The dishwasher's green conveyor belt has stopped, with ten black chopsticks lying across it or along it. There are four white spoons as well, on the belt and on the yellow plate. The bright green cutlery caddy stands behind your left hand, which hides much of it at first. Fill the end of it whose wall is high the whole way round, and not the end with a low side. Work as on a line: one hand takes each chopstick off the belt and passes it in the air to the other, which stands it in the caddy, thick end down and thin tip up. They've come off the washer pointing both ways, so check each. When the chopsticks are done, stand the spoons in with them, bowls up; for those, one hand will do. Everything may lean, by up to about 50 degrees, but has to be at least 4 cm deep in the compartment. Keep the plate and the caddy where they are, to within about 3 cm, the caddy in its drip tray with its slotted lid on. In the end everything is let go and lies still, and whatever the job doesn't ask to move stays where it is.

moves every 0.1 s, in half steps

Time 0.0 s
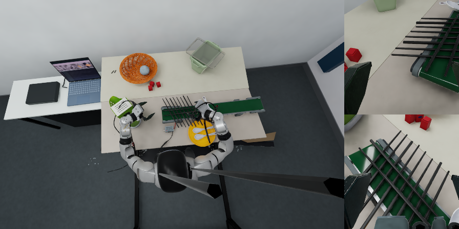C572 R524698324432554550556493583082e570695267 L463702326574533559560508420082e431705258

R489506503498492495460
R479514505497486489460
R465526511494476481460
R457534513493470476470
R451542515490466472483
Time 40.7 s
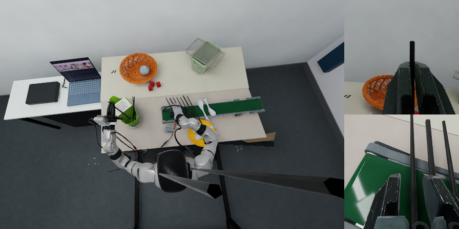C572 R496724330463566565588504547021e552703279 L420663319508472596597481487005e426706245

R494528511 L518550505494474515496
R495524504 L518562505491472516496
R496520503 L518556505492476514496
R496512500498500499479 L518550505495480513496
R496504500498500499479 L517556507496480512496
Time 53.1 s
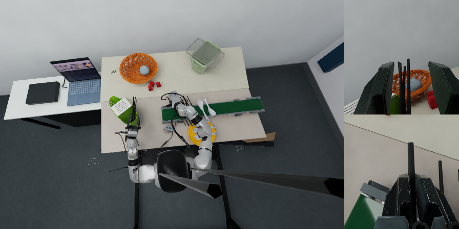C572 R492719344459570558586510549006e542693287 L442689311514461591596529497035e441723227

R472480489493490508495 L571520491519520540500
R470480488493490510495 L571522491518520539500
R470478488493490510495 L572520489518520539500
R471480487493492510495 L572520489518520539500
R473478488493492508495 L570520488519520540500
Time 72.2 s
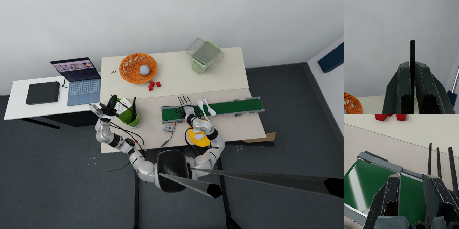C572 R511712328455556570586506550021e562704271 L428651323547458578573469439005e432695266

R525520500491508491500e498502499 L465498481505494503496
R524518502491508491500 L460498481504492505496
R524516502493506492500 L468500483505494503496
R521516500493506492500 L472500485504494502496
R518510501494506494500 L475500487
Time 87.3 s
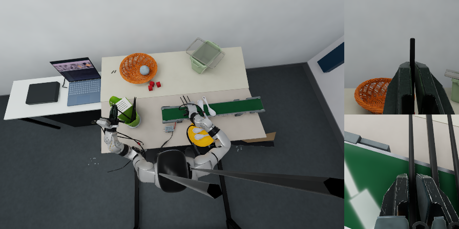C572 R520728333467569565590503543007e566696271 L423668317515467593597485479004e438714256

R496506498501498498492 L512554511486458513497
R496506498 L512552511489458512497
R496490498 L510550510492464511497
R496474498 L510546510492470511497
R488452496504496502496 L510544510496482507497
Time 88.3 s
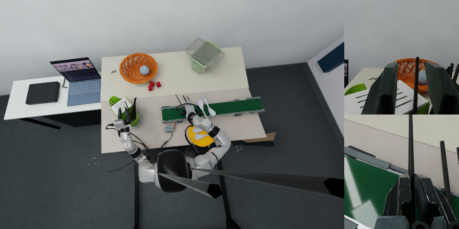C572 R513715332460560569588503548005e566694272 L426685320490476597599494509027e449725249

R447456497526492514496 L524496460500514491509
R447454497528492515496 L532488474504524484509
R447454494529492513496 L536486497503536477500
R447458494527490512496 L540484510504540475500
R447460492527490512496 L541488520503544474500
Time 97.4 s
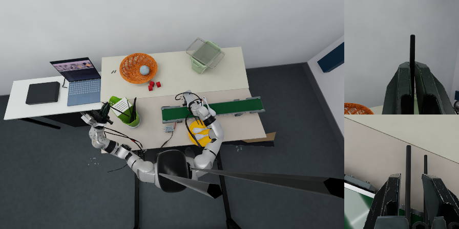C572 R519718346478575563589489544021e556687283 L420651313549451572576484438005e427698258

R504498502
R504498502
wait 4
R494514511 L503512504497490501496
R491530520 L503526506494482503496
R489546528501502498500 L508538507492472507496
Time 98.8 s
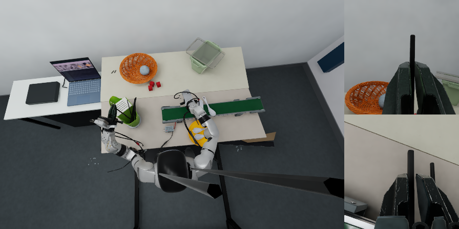C572 R518728352480574564590488542007e550691285 L422665316522464591594485471005e435712255

R497510496498498499492 L510548510487460511496
R496512495496498498495 L509548512487462511496
R497504494496498498495 L511548513487462511496
R498498495496498498495 L509548512487462511496
R497484494 L512546511490470510496
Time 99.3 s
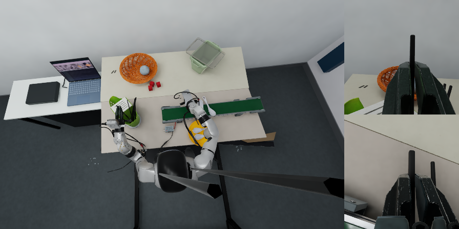C572 R518728352480575563590488542006e550691285 L424676319498474597599490499005e443720252

R496470498 L512544511493476508496
R493462496 L510542510497488505496
R491464495 L510542510
R485470494497498505495 L509528509500500500524
R477476492496496507495 L506514506501500498524
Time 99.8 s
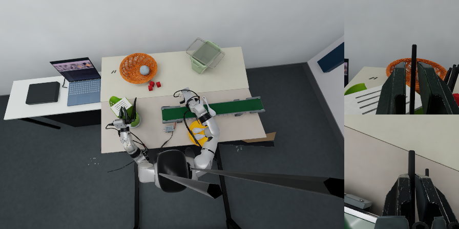C572 R517721352479575563589489543006e550687286 L426685321489477597599493510018e448725247

R467482489495494509495 L510504481502500501516
R462486486494492511495 L513506459501502503500
R458486484494492511495 L529508450505506512509
R458484484494492511495 L544508456509514521509
R456484485493492512495 L556508471515518531500
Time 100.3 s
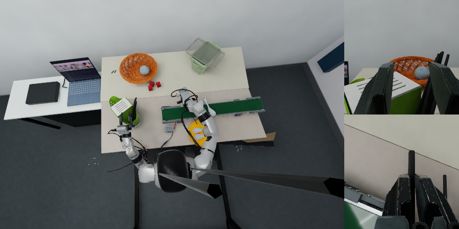C572 R510718350472576559588496547006e548686287 L430687313495474596600502506035e450727239

R457486486495490513495 L563506484519520537500
R459486487493492512495 L566512492518520539500
R460486485493492512495 L566516495517520541500
R457486483493492512495 L565518494517520541500
R458486484493492512495 L566520492515520540500
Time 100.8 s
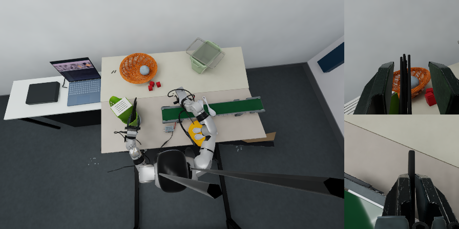C572 R504716348464575555586503551006e546685288 L442689311517464592595529494035e453728233

R458484484494492511495 L566522492515520540500
R460484485494492511495 L566522492515520540500
R460486485493492512495 L566524492514522542500
R460486485493492512495 L565524490514522542500
R460486485493492512495 L565524490515520540500
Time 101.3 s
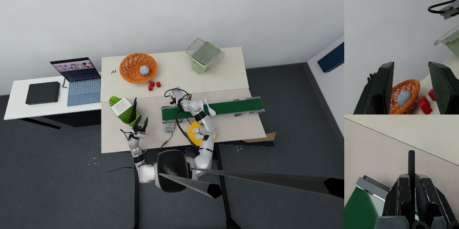C572 R496713345456574550583512555006e543684289 L457694309544463582578561485035e451728233

R458484484493490512495 L565524490515520540500
R457484483493490512495 L564524491515520540500
R459486483493490512495 L564524491515520540500
R458486482493492512495 L564524491513520539500
R459484483493492512495 L564526491513520539500
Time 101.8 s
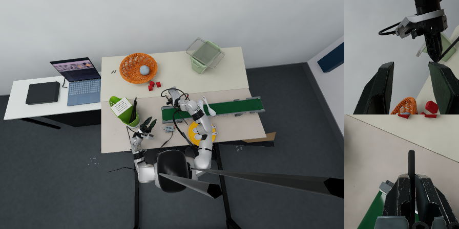C572 R489711343449573546579519558006e540684289 L469698307564470571555582485035e449727236

R457482483494490511495 L562526490513520539500
R458484484494490511495 L562526490515520540500
R459486483493490512495 L562526490513520539500
R461488484493492512495 L562526490513520539500
R461484484493492512495 L558524490512518536500
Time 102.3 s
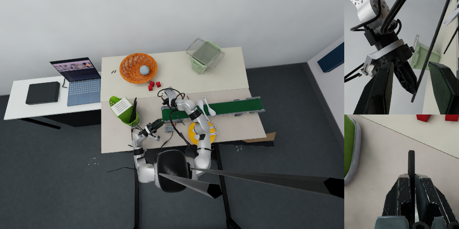C572 R481708341441571540574528561006e536683290 L484703305582487556522597490035e447726242

R463482485494492511495 L548522492510516533500
R470486488495494509495 L540518494507512524500
R478490490496494507495 L525510495504508514500
R481492490497494505495 L521508495503506511500
R481490490499496506495 L521506495503506511500
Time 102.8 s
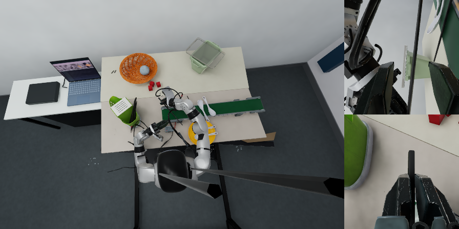C572 R478706340437569536572532562006e534682290 L490706304587498549506600494035e447725245

R481492490500496504495 L521504495505508512500
R480490491499496506495 L520504497504506509500
R481494490497494505495 L517506498504506509500
R482492490497494505495 L517506498504506509500
R484492491498496504495 L517504498503506506500
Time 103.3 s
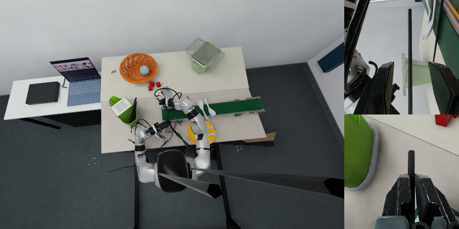C572 R475705339435568535570535563006e532681290 L494707304589505544495600499035e447724247

R488496493 L510504499
R489498494 L505500498
R491496495 L503498499
R489496494 L503496499
R492496493 L502496501
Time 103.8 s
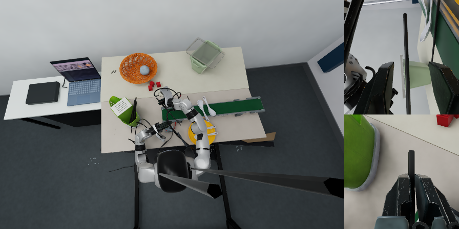C572 R475705339435568534570535563006e532681290 L495708303590507544493600499035e447724248

R494498494 L502496501
R496498495
hold
hold
hold
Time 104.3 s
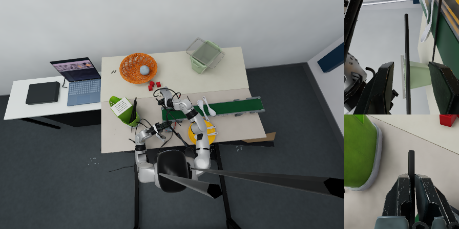C572 R474705338434567534569536563006e532681290 L495708303590506543494600499035e448724248

hold
L515498501498500499500
L530498503496500495500
L544498508495500497486
L546504511496500500486
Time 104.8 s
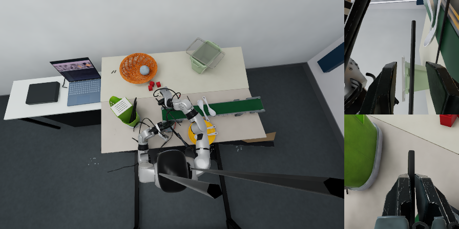C572 R474705338434567534569536563006e532681290 L500706304590504543498600496026e451725249

L544506515499500502493
L542508518
L527508512500500504477
L513506505500500504477
L504504500501500503491
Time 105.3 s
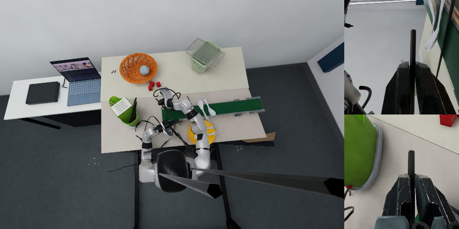C572 R474705338434567534569536563006e532681290 L506707307590504543498600496006e456725252

L503504499501500503495
L503504499501500503495
L504504497501500503495
R500498500500500500517 L503502499
R500496500500500500517
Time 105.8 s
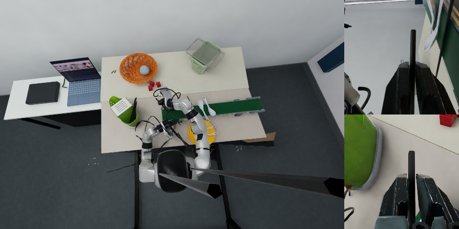C572 R474705338434567534569536563015e532681290 L506707307590505544497600496006e456725252

R503488504500500500512 L496494498497500496495
R506480506 L491486500495500493495
R518476505 L473464499489498483495
R528476506 L459446500482494474495
R545490501503506495500 L450430500479492468495
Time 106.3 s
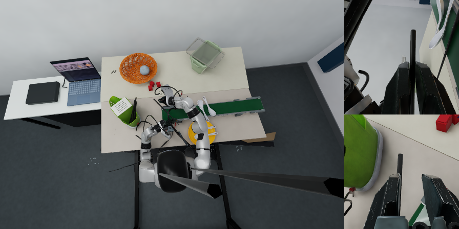C572 R477700339435567535569535563021e533678290 L502701307589500545505599488006e454725251

R554504493504508493500 L448426499477492467495
R541508488505504496500 L457444500480494473495
R541510483505504496500 L457444500480494473495
R554516484506508494500 L453440499479494471495
R551512486506506494500 L457446500484494475495
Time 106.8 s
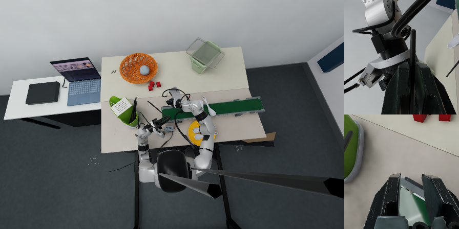C572 R490703338441569542575528559021e544684288 L493688307585490551527593474006e452725252

R547510484506506494500 L457444500482494474495
R555514487506508494500e535536482 L452440501478494472495
R550514488505508496500e527536483 L457448500481494476495
R550510491507508495500 L456450501479494475495
R563512493509510491500 L452444501478494472495
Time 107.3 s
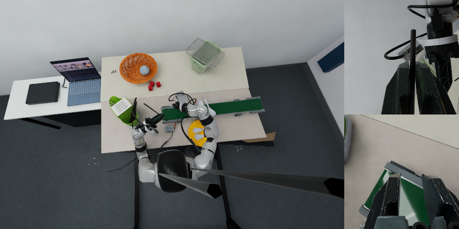C572 R500706334447570547579523556021e552690284 L484676307581482556544582463006e450722255

R557514492507510492500 L459452500481494476495
R551512489508508493500 L456452501479494475495
R557516487507508495500 L451448503477494472495
R555514491507508495500 L456454501481494476495
R551510494507508495500e526520473 L447464501479494475495
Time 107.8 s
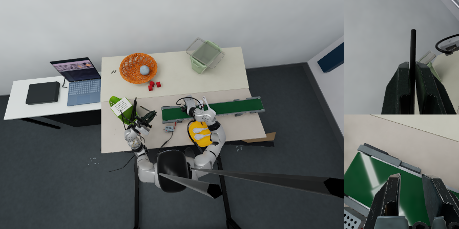C572 R512710332453571553584516552021e560693279 L476665307575476562559568456006e447718260

R556512494508510493500e526520469 L435466499478494474495
R560514494507512492500 L435468499479494475495
R557514495508510493500 L430476499479494475495
R557512495508510493500 L424480498479494475495
R557512495508510493500 L420482497479494475495
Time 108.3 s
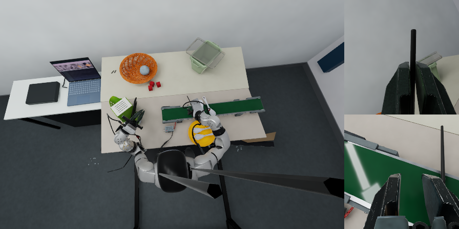C572 R524714329461571559587509548021e566696271 L460658306566473570572549451006e441712263

R541506500507508495500 L442488498484498483495
R536506501506508497500 L453490499488498484495
R536508501505508496500 L457490500490498485495
R537508499503508495500 L458490498489498487495
R532506499505508496500 L464492499491498488495
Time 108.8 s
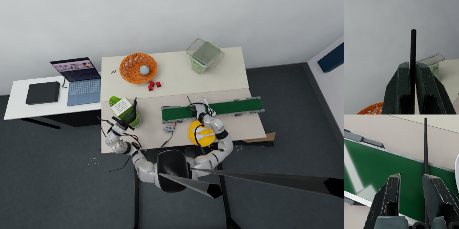C572 R530715328464570562589506545021e570696266 L450655305562472573578537449006e437708262

R528506499505506496500 L470494500493500492495
R527504501502506496500 L477496501495500493495
R524504502502506496500 L479494500494498494495
R525506500502506496500 L480494498494498494495
R525508500502506496500 L480494498494500494495
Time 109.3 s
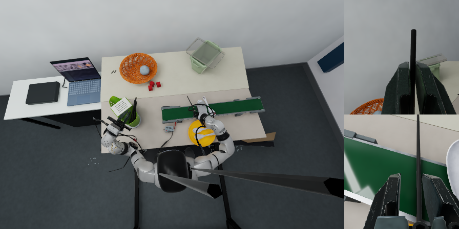C572 R533716327466569564590504543021e571696264 L446654305560472575580531448006e435706262

R524506502502506496500 L481496501495500493495
R520504502502504496500 L486498501
R517504502 L493500501
R515504501 L496498500
R515504501
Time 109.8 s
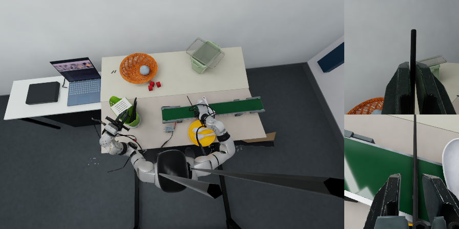C572 R534716327466568565590504543021e572696263 L444654305559471575580528448006e434705262

R513504500
R513504500
R511504501
R506504501
R504502500
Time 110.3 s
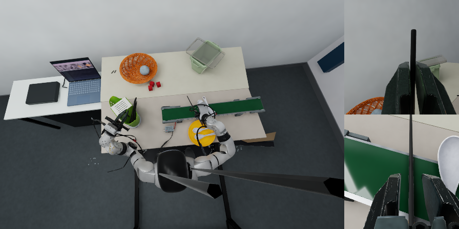C572 R535717327468569565591503542021e572696263 L444653305559471576581528448006e434705262

hold
hold
hold
hold
R494516511 L490520510496490495495
R491532520 L480540521491478488495
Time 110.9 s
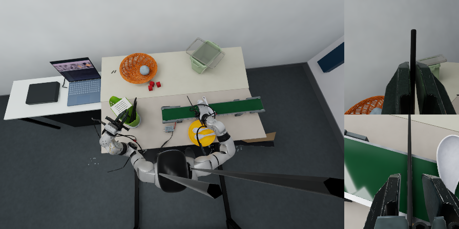C572 R535718328468569565591502542021e572697263 L443655306557472577582525449006e434706261

R488548527 L468558530484466483495
R487552529 L460562533482462479495
R490544522 L458566532482460479495
R492536514 L457568534482460479495
R494520506500500500479 L458568532481458481495
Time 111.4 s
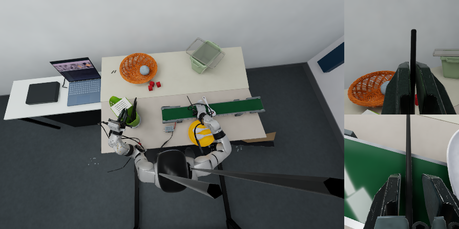C572 R534727333469569565591502541021e569701265 L436668312533476591595506468006e441715259

R495510502498500499479 L460566533481460481495
R494504499497498501492 L463564530483466484495
R494504499497498501495 L464562528484470487495
R492484498499498502495 L469552524492480493495
R492462498500498500495 L474546522496490498495
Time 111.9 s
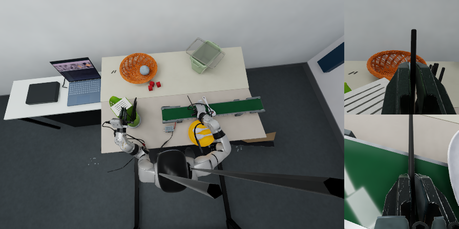C572 R534728333469569565591502541006e568701265 L429683319508485599599491491006e448720257

R473440495509496505495 L484526512501496503523
R459428496516494509495 L491508504501498503523
R437438491526490512495 L497498480502500501516
R423446490531488514495 L500496459
R444462495524492511495 L502494462
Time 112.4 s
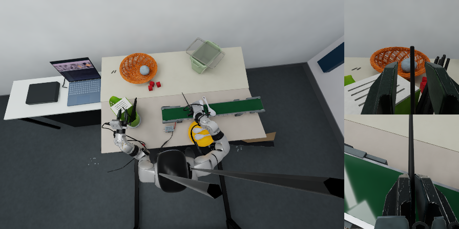C572 R523715332461557572588502547006e567702266 L426686317506486599599490493027e449722255

R447464497524494511495 L514486474505510496508
R441464495528494511495 L522484480506520489508
R447470494525494509495 L517488484503518490505
R447472492525494509495 L524486497504522488500
R439468492527492510495 L535482512506530485500
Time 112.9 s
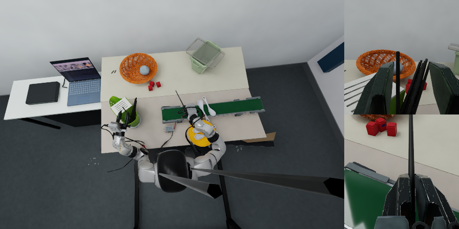C572 R512709331455541579587499550006e563707267 L430683315518482597596484479035e447721255

R449474493523492508495 L527488512505524487500
R447470492524492506495 L529490513503526486500
R434460492531490510495 L534486514505530482500
R446468491525492509495 L528488511503526486500
R446468491525492509495 L530488512503526486500
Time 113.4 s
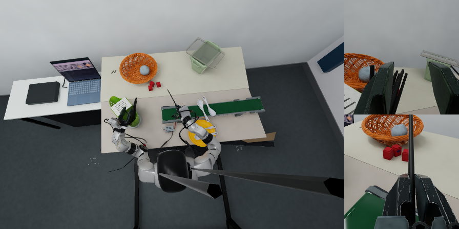C572 R501703330449523583584495554006e558711268 L436680318534476591588474460035e447718260

R435462490528490511495 L535484515504532484500
R444468490525492509495 L529486513505526487500
R444470490525492509495 L531490514505528487500
R434466487529492509495 L535484515507530483500
R445470488523492508495 L530484512507524488500
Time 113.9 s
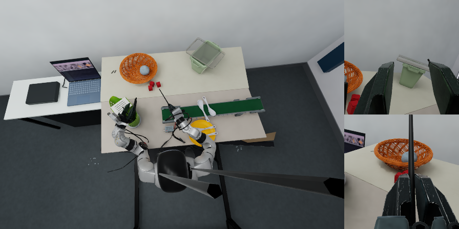C572 R489697328444504582582491557006e551714270 L441677321548467582574465443035e447715263

R445470488526492507495 L533486511505526487500
R436464488528490511495 L538484514506532485500
R445470488525492509495 L532484513507526488500
R446472487523492508495 L530486512507526488500
R446472487523492508495 L531484510507526488500
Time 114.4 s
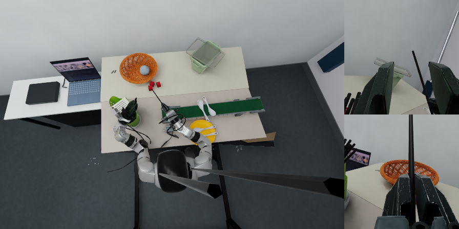C572 R479692327441487580581485557006e544715272 L446674324558459570558460429035e447712267

R444468486525490509495 L533482511507526488500
R462478486518492505495 L521488507505516491500
R468482487514494503495 L518490505506514494500
R465480485513492505495 L519488503506514494500
R464480487513492505495 L520488504506514494500
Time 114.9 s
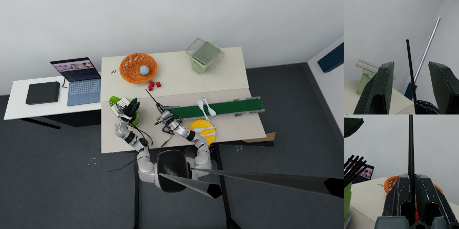C572 R473688327439476576580482558006e539714274 L450672326563453562545457422035e448710269

R468482487512492504495 L517488502505512496500
R473484488512494504495 L517490502505512496500
R474484486509494505495 L517490502504510497500
R474484486509494505495 L515488501505508498500
R474484486509494505495 L515488501505510498500
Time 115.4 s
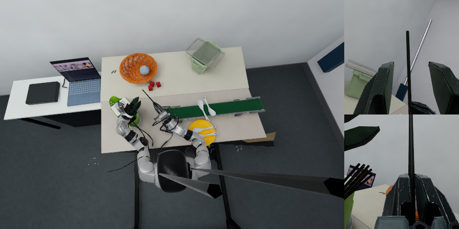C572 R469687327439471573579480558006e536714275 L452672327565451558539456419035e448709270

R478486486510494503495 L512488499505508498500
R483488486506494501495 L508490498505504498500
R486490488504494502495 L506490497
R486490488504494502495 L506490497
R488490489 L505492498
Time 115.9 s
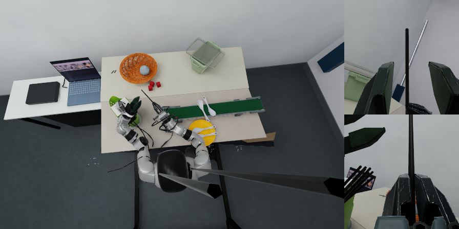C572 R468686326438468572579479558006e535714275 L453671327566449555536457417035e448708270

R487490486 L505494498
R490492490 L503496499
R495494493 L503498499
R497496496
R497498496
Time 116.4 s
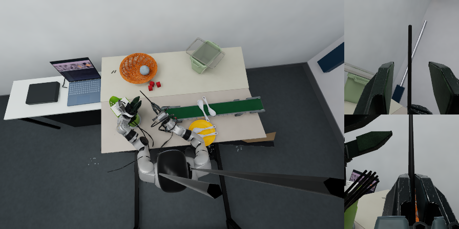C572 R467685325437467570578479559006e534714275 L453671327566448555536458417035e449708271

hold
hold
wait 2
L511494506
L521490511497502501500
L528486520497500501486
